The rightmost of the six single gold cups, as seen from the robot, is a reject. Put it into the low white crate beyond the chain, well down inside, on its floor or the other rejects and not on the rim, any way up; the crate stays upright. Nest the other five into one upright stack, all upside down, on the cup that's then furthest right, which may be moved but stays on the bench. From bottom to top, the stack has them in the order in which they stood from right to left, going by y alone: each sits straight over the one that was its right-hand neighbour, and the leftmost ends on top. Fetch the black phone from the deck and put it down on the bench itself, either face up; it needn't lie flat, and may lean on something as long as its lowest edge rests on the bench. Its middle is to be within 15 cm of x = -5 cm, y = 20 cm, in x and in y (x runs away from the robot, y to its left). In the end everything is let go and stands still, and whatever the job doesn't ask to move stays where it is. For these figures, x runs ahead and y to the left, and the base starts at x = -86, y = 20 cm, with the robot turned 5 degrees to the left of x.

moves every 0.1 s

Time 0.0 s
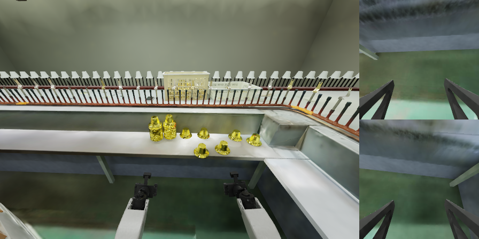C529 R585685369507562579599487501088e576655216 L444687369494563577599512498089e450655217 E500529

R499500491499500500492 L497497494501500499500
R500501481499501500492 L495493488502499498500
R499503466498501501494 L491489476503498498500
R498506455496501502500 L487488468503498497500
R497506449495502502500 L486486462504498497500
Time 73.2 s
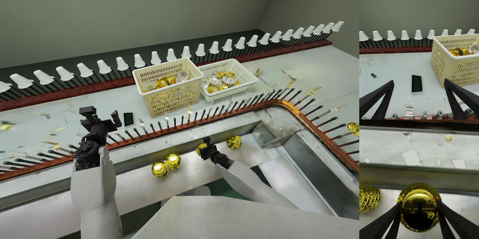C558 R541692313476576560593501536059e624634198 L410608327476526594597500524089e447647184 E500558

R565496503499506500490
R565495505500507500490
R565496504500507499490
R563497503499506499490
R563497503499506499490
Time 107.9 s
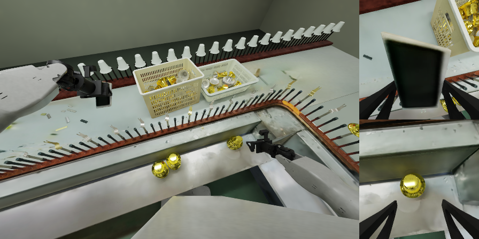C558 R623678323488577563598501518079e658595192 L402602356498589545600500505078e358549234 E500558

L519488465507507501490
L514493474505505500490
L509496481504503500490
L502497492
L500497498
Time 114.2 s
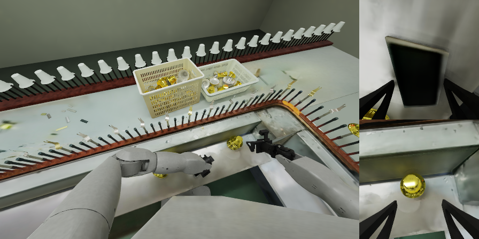C558 R623678323488577563598501518079e658595192 L539729289500600502554502416089e443626274 E500558

L500502494
L497497489499501500500
L498488489
L498471495501500497500
L498461500503500496500
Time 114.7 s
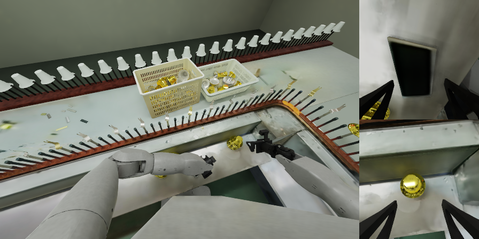C558 R623678323488577563598501518079e658595192 L540721286503600503553501415089e439625273 E500558

L497458499502500496500
L496460499502500496500
L497470501502500497500
L497479500e489488512
L497492500e495490511
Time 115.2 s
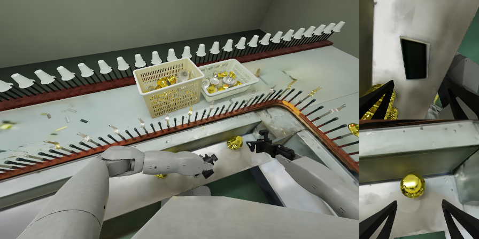C558 R623678323488577563598501518079e658595192 L539706286508600505554500416089e431622274 E500558

L499496503
L501498506
hold
L499502499
L499502499
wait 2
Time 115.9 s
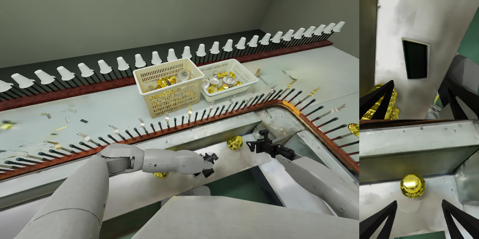C558 R623678323488577563598501518079e658595192 L539704287508600505553500415089e431620276 E500558

hold
hold
hold
hold
hold
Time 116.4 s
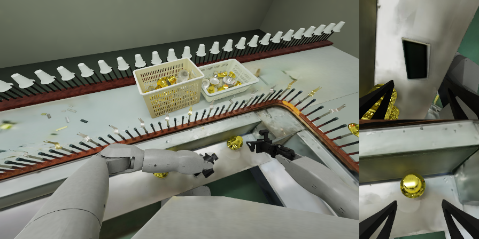C558 R623678323488577563598501518079e658595192 L539704287508600505553500415089e431620276 E500558

hold
hold
hold
hold
hold
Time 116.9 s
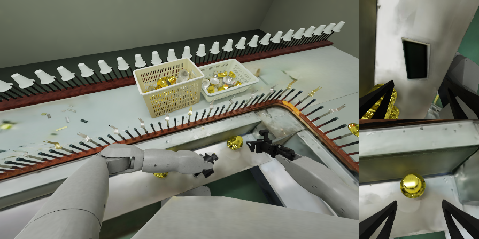C558 R623678323488577563598501518079e658595192 L539704287508600505553500415089e431620276 E500558

done
